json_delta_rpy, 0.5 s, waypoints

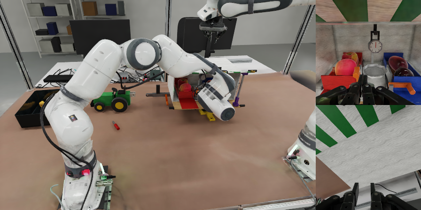R 505 -172 482, 43 -25 -87, 48 88 -1, 22. L 414 -126 197, 98 -5 -17, -5 -100 2, 0. Camera -546 287 723, 84 -11 -53, -13 -99 1

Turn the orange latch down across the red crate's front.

{"right": {"position": {"x": -0.1, "y": 0.0, "z": 0.0}}, "left": {"position": {"x": 53.1, "y": -0.9, "z": -9.0}, "rotation": {"roll": 0.1, "pitch": -0.2, "yaw": 0.0}}}
